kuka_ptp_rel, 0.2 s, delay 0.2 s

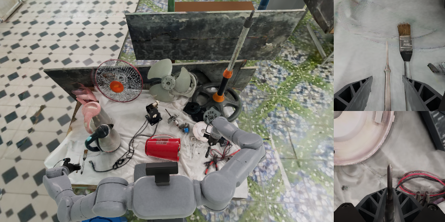R joints -14 -39 -31 -69 159 38 -41, 378 -334 59, -13 6 -99, -44 -90 1, 6. L joints 101 -40 -107 -45 -16 17 -45, 285 627 35, 52 0 -85, -1 -100 0, 41. Camera -96 -20 1329, 52 -1 -85, -4 -100 -2

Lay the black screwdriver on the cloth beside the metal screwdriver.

R: PTP_REL {A1 0.80, A2 0.96, A3 -0.01, A4 -1.02, A5 0.12, A6 0.27, A7 -0.64}
R: GRIP(0.0)
L: PTP_REL {A1 0.92, A2 0.12, A3 -0.61, A4 -1.15, A5 -0.30, A6 0.62, A7 0.04}
L: GRIP(42.2)
